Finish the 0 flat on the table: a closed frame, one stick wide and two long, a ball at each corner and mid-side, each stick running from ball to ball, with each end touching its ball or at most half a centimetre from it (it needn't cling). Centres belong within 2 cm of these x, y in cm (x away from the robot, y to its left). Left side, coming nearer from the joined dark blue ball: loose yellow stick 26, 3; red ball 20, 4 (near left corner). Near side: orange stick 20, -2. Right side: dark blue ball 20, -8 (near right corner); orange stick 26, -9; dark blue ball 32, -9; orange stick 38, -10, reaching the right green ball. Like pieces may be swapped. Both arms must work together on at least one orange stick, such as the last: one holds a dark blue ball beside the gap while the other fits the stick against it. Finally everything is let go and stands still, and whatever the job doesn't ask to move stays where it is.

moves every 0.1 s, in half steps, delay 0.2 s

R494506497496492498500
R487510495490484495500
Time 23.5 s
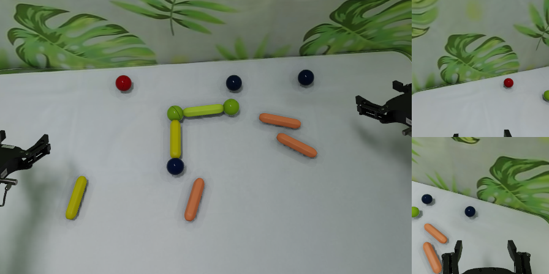C565 R582669353467558575592501540070e595662231 L426671332512559580599500486070e443660207

R475520489485476492495
R463526486483470490495
R456536481483468486495
R450542479485468486495
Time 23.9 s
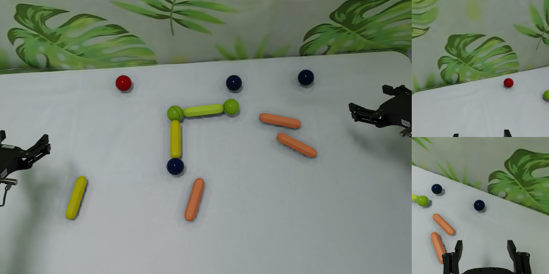C565 R577674351459566563584501554067e602660234 L426671332512559580599500486070e443660207

R467528486491480491495
R469526487491480491495
R458534481487474487495
R467526486491480489495
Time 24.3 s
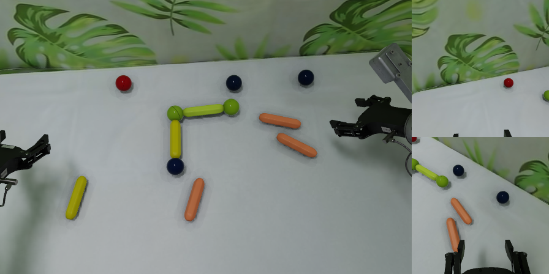C565 R568680347454574549574501568061e610656239 L426671332512559580599500486070e443660207

R473520491495482491495
R471524489493482491495e529476527
R471524489493482491495e529474529
R483518492495486491495
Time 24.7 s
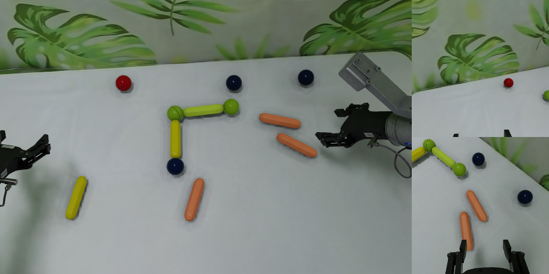C565 R561686344452580537563501578054e613653244 L426671332512559580599500486070e443660207

R483512494497488494495
R484510496499490494495
R488508497499492494495
R490508497498492496495e516482518
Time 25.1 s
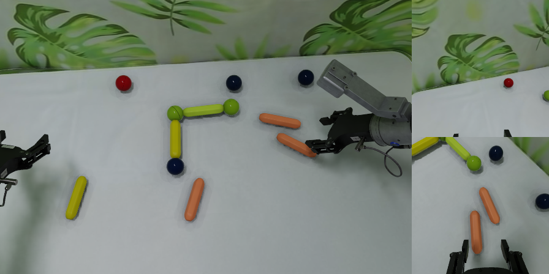C565 R557690342454583531556500583048e617650248 L426671332512559580599500486070e443660207

R492506497498494496500e518480518
R496508498499494494500
R492506497496494496500
R492504497498494498500
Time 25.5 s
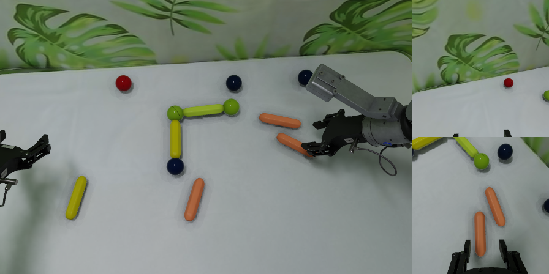C565 R555691341455585528552500585044e619648251 L426671332512559580599500486070e443660207

hold
Re508492505
Re508492505
R504500502
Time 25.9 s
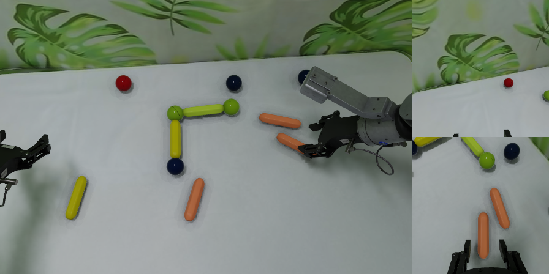C565 R554692340455585526550500587044e619647252 L426671332512559580599500486070e443660207

hold
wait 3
Re519478510
Re538456518
R508502501e544444523
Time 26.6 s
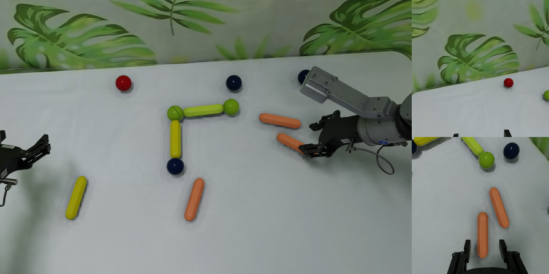C565 R553692340454585526550501587044e622644254 L426671332512559580599500486070e443660207

R508502501e542440525
R508500503e537438526
R508500503e531436527
R508498505e527436527
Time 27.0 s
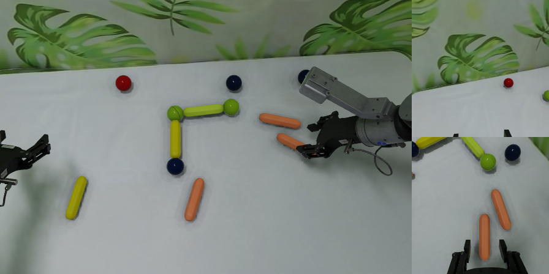C565 R553692340454585525550501587044e629633258 L426671332512559580599500486070e443660207

R508498503e523434529
R508496505e519432528
R508496505e515430530
R507496507e509430531
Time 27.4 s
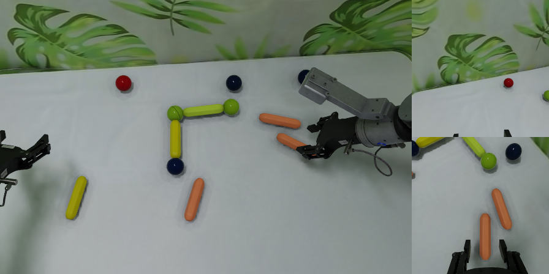C565 R553692340454585525550501587044e634620263 L426671332512559580599500486070e443660207

R507494509e505430531
R507492509e499430532
R507490511e495430532
R507490511e493450523
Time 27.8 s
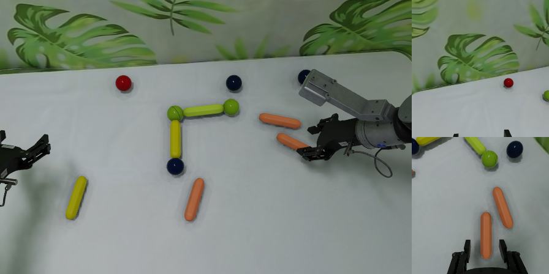C565 R554693339454585525550502587044e636608268 L426671332512559580599500486070e443660207

R503490510
R497494506
hold
hold
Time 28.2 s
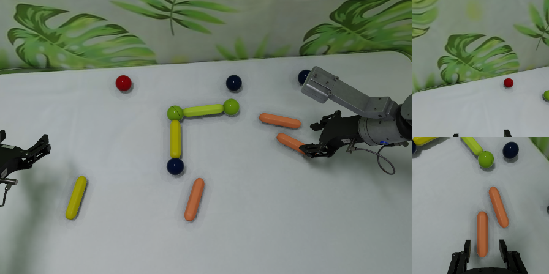C565 R555692341455586526550500587044e635600272 L426671332512559580599500486070e443660207

hold
R488518503
R479536508
R480550502
R482550502
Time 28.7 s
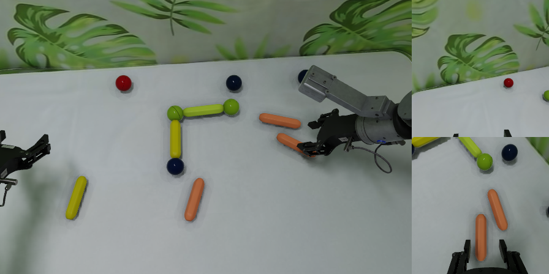C565 R553694342455585527550499587044e634601273 L426671332512559580599500486070e443660207

R488542499
R492534497
R496522498498500500494
R498514496498500498494
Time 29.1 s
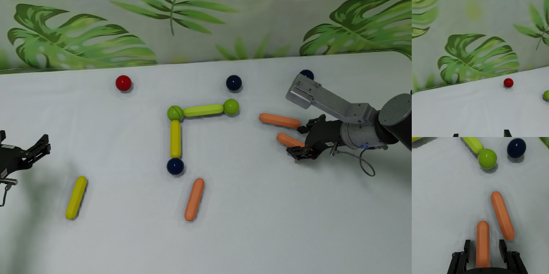C565 R550702343455585526550500587044e630604277 L426671332512559580599500486070e443660207

R498508496498500500488
R500506496498500500488
R500504496498500500488
R498504496500498500488
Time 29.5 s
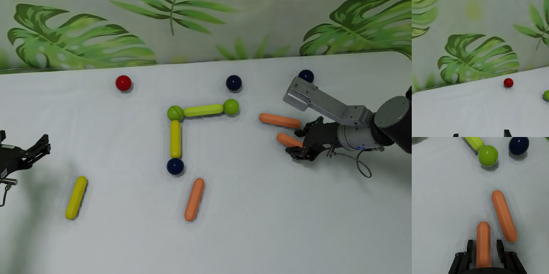C565 R550703343455586526550500587030e629605278 L426671332512559580599500486070e443660207

R500504496500498500488
R500504496498500500489
R500504496498500500490
R500502496498500500494
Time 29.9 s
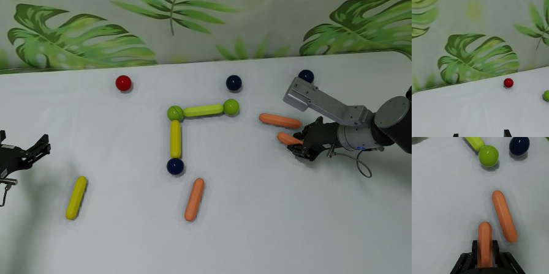C565 R550703343455585526550500587021e629605278 L426671332512559580599500486070e443660207

R500502496500500498494
R500496496500500498494
R500490496498500500504
R500470498
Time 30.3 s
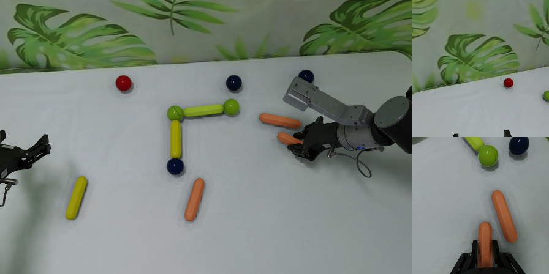C565 R550703343456586526550499587021e630605278 L426671332512559580599500486070e443660207

R500452500
R492444497502508500500
R488446495502518500500
R476456483500528502500
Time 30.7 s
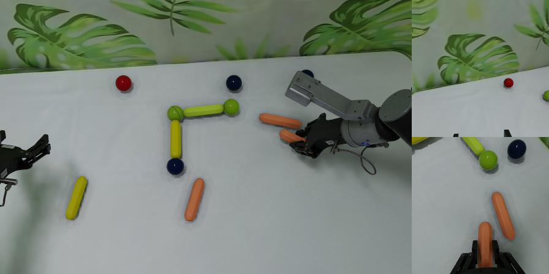C565 R550696343457586527552500585021e631603276 L426671332512559580599500486070e443660207

R468466476500534500500
R456482461500534500500
R446492456500532502500
R443498452498532502500
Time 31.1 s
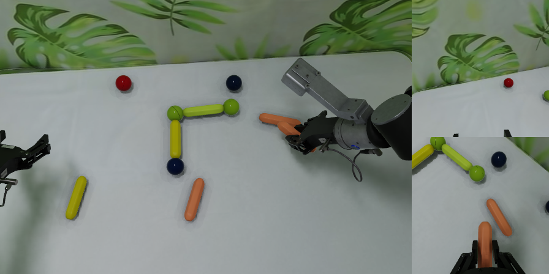C565 R545689340465586538572499569021e631604276 L426671332512559580599500486070e443660207

R443502454498534502500
R441502453498532502500
R441502453498532502500
R442504456500534502500
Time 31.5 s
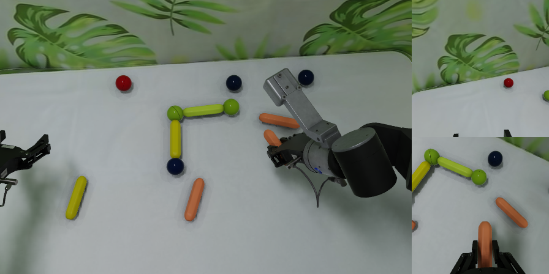C565 R536688333476586546588499547021e625610281 L426671332512559580599500486070e443660207

R443506454498532502500
R459506465498516502500
R463506474498514502500
R470508477500520500500e446506530
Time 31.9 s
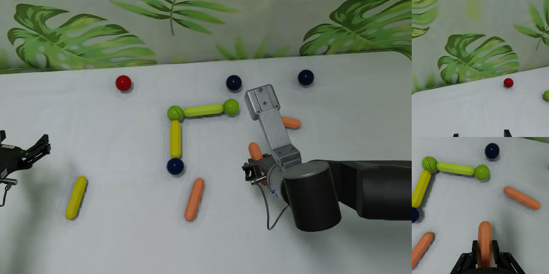C565 R527689326486586550596500527021e614617288 L426671332512559580599500486070e443660207

R465510472498518502500e439478546
R477504486500512500500
R482498498504510498500
R485504494502510498500e452454535
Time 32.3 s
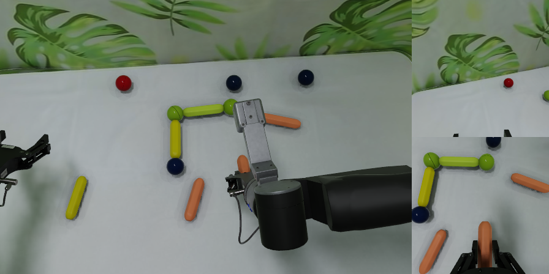C565 R522691322493586550599501513021e604616294 L426671332512559580599500486070e443660207

R486500497502506498500
R488500499502506500500
R488504495502508500500
R488504495500508500500e460472518
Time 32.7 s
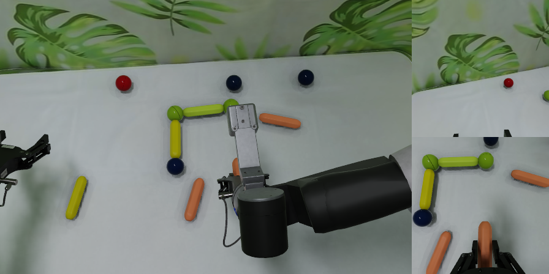C565 R520692320497586551600500506021e596609299 L426671332512559580599500486070e443660207

R488502495500506500500
R492498501
Re490494503
hold
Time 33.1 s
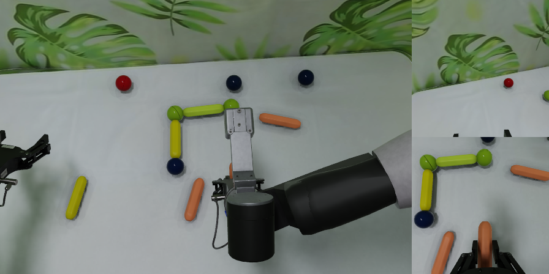C565 R518692319499586551600500501021e591606301 L426671332512559580599500486070e443660207

hold
hold
hold
hold
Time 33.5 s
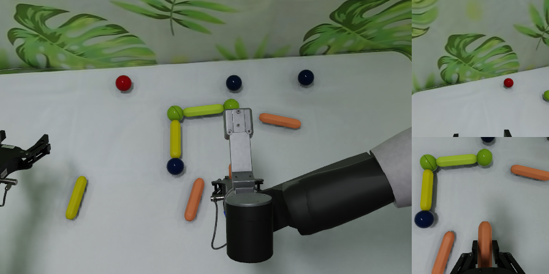C565 R518692319499586551600500501021e590606302 L426671332512559580599500486070e441659206

hold
Le475488487
Le450476477
L498504498e438468473
L500506496e438464475
L500506496e440460477
L498506496e440456481
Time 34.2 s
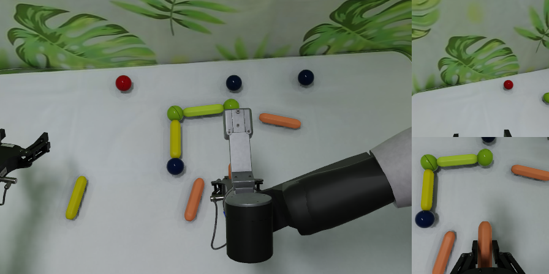C565 R518692319499586551600500501021e590606302 L426670332512558581599499486070e432654202

L498506498e441454484
L498506498e443452488
L500506496e447448490
L498506496e449446492
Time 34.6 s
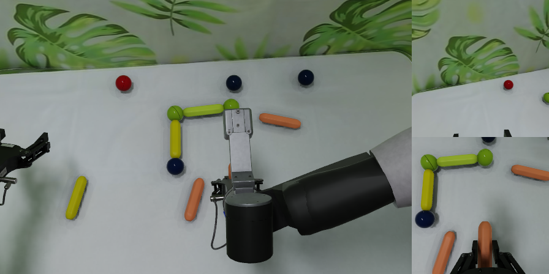C565 R518692319499586551600500501021e590606302 L426670332512558581599499486070e421645199

L500506496e450444497
L498506498e452442501
L498506498e455440503
L498506496e457438507
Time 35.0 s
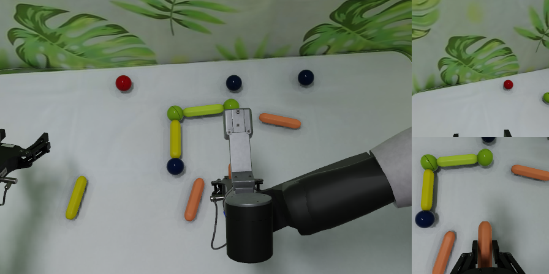C565 R518692319499586551600500501021e590606302 L426670332512558581599499486070e411634198

L500506496e461436510
L500506496e462434514
L500506498
L498506498
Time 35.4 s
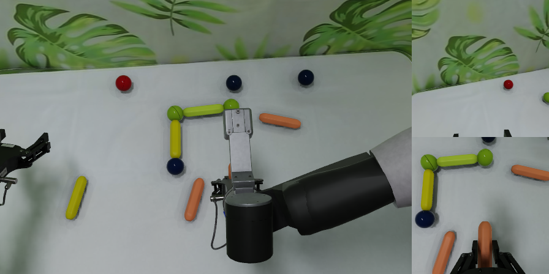C565 R518692319499586551600500501021e590606302 L426670332512558581599499486070e404624200

hold
hold
hold
R504518504500498500508 L506502499
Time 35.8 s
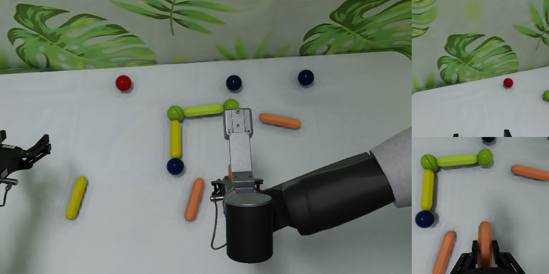C565 R518692319499586551600500501021e591606302 L426671332512559580599500485070e402620200

R509536507500496500500 L513504495498502500500
R514548503 L519504494
R512550499e484504502 L521506494496502500500
R506540497e479496506 L531510491494502501495
R504526500 L541510488494502501495
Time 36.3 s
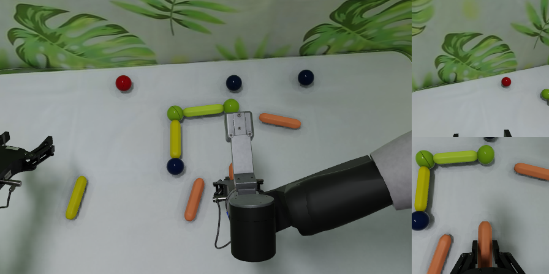C565 R519700320498586551600501503021e590608301 L428672331512560579599500485070e402621201

R500514502 L548510487496504500495
R500510498 L550512487496504500495
R500506498500500500514 L554514486496502500495
R502504498500500500512 L560514484496504500495
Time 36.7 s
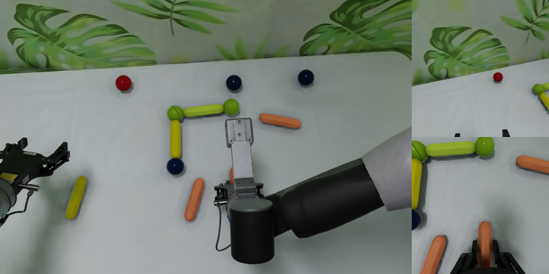C565 R519703321498586551600500503021e588607302 L436674329513563576599500483064e403624202

R502504496500500498508e492490503 L562516483496504500495
R500504496e489488505 L560514482496504502495
R498490500 L562514483494504499495
R500482502 L562514485496504500495
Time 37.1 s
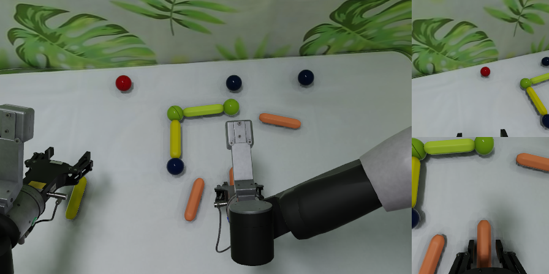C565 R519704320499586551600500503033e587607302 L447677325514566574598500482058e406629203

R500464500 L562514485496502500495
R502452500 L564514483496502500495
R507444511504498502500 L564512485496504500495
R516442522508496501500 L562514483496504500495
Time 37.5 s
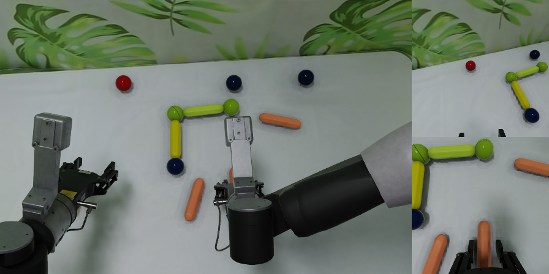C565 R519698321499586552600500503033e588603303 L459681322514568572598500481052e410636204

R530452539510496501512 L558512486496504500495
R539464552512496501512 L556512486496504500495
R539480544510500499508e531468493 L541508490498502500495
R539488544508500499513e527472491 L537508490498502500500
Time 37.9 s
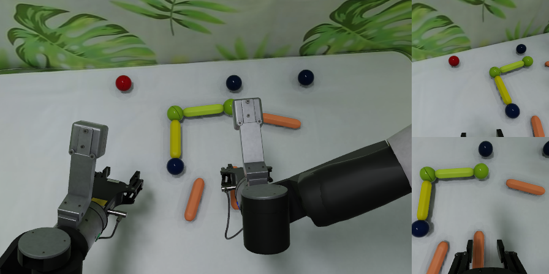C565 R524689328496582557600501506043e594596302 L469684319515571569598500478046e415642206

R541492553510496499512 L535508490498502502500
R550492562510498499508 L539508490496502500500
R538496540506500499500 L529504493
R538498542508500501500 L529504493e507508513
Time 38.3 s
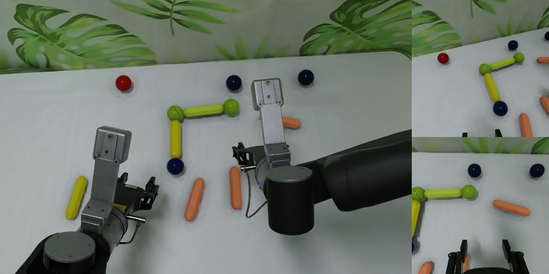C565 R531687338495578562600500508055e601592300 L476686317515572568597500478043e419646208

R541500551508498501500 L533508491498502502500e508510515
R554502560508500499500 L539508488
R536500542506500499500 L529506493
R538502540506500499500e532516483 L527506493496502500500
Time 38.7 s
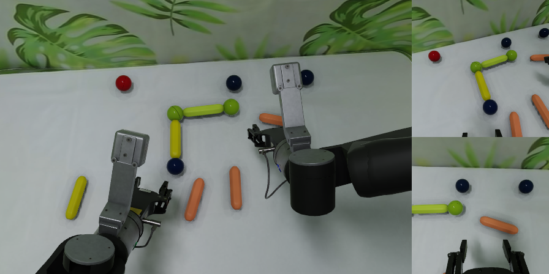C565 R538686347493574567600501510055e607591297 L482687315516573567597500477043e422649210

R541502551508498501500e539522478 L531508491
R554510556508502501500 L539508490498502500500e514512516
R536508536 L527508493e504504515
R536510536506500499500 L525506495498502500500
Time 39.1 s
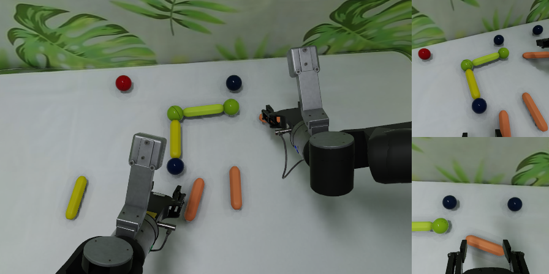C565 R545686358492570571599501511055e613593294 L488689313516574565597500476043e425652211

R539510544508498501500e524518482 L525506493
R549514548506500501500e526522481 L529506491496502500500
R540514537504500500500 L521506494
R531512529504500498500 L519504496e500502516
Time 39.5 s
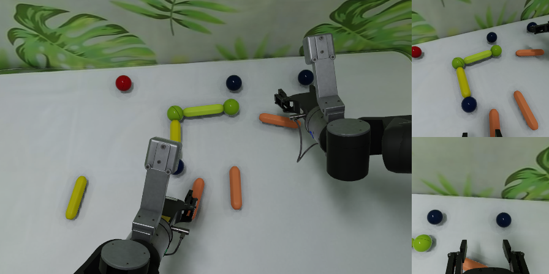C565 R552687366490566574599501513055e616595292 L492690312516575564597500475043e427653213

R526512523504500498500 L517504496498502502500e496498516
R522514518 L514502498
R519512514502500500500 L512502497
R515510512e509516491 L510502497
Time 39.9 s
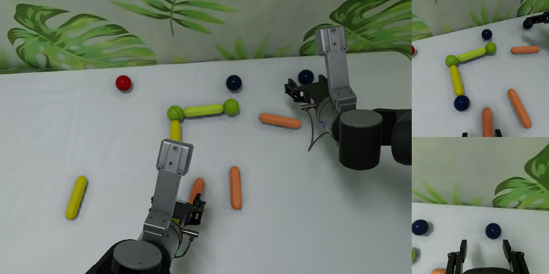C565 R556688372490564576599500513055e618597290 L495691311516576563597500475043e428654215

R513510507e509516491 L508502497
R513510505500500500500 L508502499
R511508507 L508502499e493496511
R513508507502500500500 L506502499e491494513
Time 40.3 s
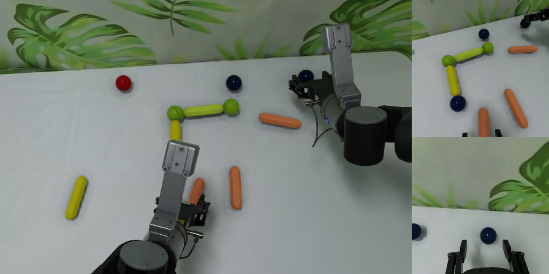C565 R558689374489562577599500514055e619598289 L497691311517576562597500474043e429654216

R512508505 L504502498
R508508501
R504506498
R502504496
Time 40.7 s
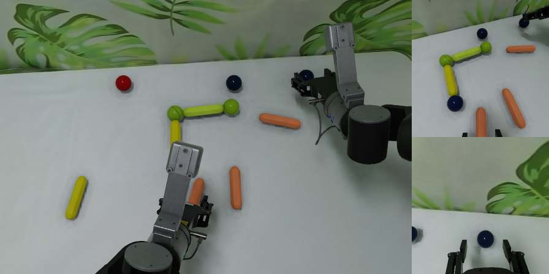C565 R560689376489561578599500514055e619599289 L498691310517576562597500474043e428654217

R502504496
R502504496
R502504498
R502504498
R502504496
R502504498
R502504498
R500504498
R500504498
R502504498
R501522512 L503518508498502500500
R501540528 L506536517498504500500
R499548530 L506544519
R497548526 L504544517
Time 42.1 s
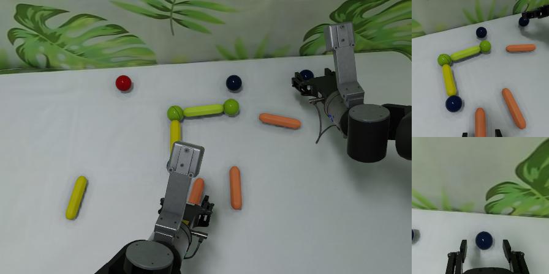C565 R560693379489562578599500514055e617601290 L499695312517577562596500473043e429654218

R496542516 L505536511
R497534508 L503528506
R500522502500500500494 L502518502500502500494
R500514500500500500494 L502512500500502500494
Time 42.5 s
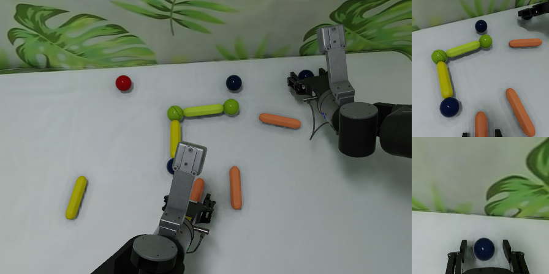C565 R559700383489562578599500514055e612605293 L499702315517577562596500473043e429654220

R500508500500500500488 L500506500500500500488
R498504498500500500488 L500502500500500500488
R498502498500500500488 L500500500500500500488
R500502498498500500488 L500500498500500500488
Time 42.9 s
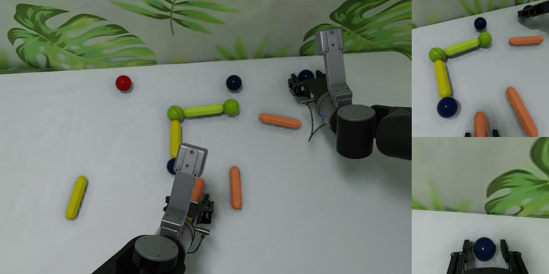C565 R559702383489561578599500514042e611606293 L500703315518577562596500473030e429654221

R498502498498500500488 L500500498500500500488
R498502498500500500490 L500500498500500500488
R498502498500500500494 L500500498500500500490
R498502498500500500494 L500500498500500500494
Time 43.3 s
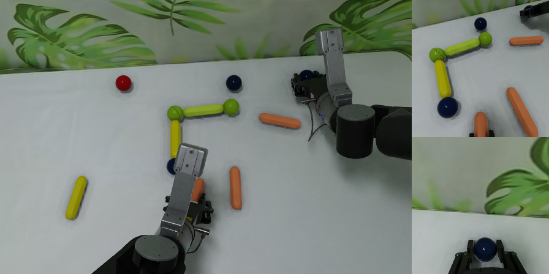C565 R560702383489561578599500514035e611606293 L500703315517577562596500473021e429654221

R498502498498500500494 L500500500500500500494
R498496498498500500504 L500494500500500500494
R498488498 L500486500500500500504
R500468500 L500468500
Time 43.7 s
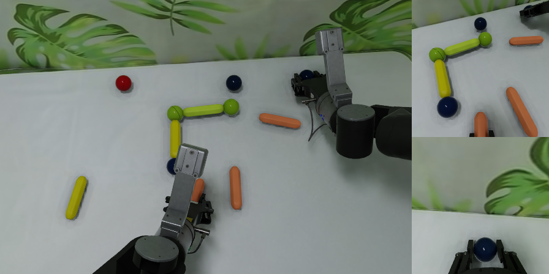C565 R559702383489562578599500514035e612606293 L500703315517576562596501473021e429654220

R502452502 L500452502
R495444493502496500500 L502456502500506498500
R488446483502490500500 L504468500500514498500
R480460460500484500500 L498476500500518500500
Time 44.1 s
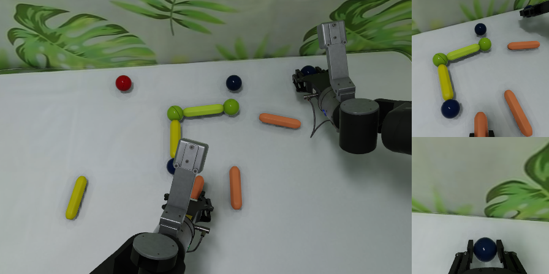C565 R559694382488562578599500515035e615602292 L500696314519577561596500471021e428654221

R474468445500482502500 L496478500502518500500
R481484456500488502500 L496486502502512500500
R481492456500490500500 L496490500500512502500
R474494443500488500500 L500492496500516502500e466470520
